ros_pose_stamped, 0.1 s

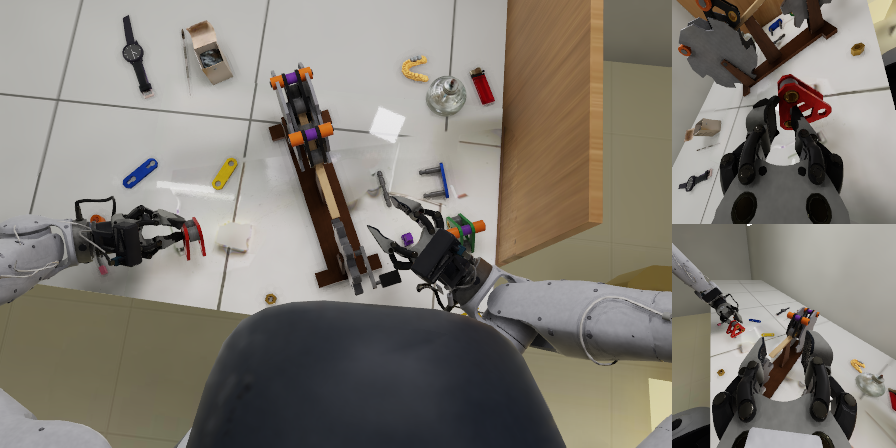R 366 -36 264, 52 85 5, 84 -52 12, 51. L 339 320 90, 31 -89 -32, -87 -13 -48, 15. Camera 177 14 1030, 21 2 -98, 11 -99 0
right_pose: {position: {x: 0.3657, y: -0.0360, z: 0.2637}, orientation: {x: -0.579, y: -0.375, z: -0.652, w: 0.315}}
right_gripper: {position: 0.0506}
left_pose: {position: {x: 0.3389, y: 0.3201, z: 0.0897}, orientation: {x: 0.515, y: -0.627, z: 0.548, w: 0.201}}
left_gripper: {position: 0.0152}

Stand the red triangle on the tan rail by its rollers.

right_pose: {position: {x: 0.3656, y: -0.0360, z: 0.2637}, orientation: {x: -0.579, y: -0.375, z: -0.652, w: 0.315}}
right_gripper: {position: 0.0503}
left_pose: {position: {x: 0.3379, y: 0.3041, z: 0.1258}, orientation: {x: 0.532, y: -0.571, z: 0.590, w: 0.209}}
left_gripper: {position: 0.0002}
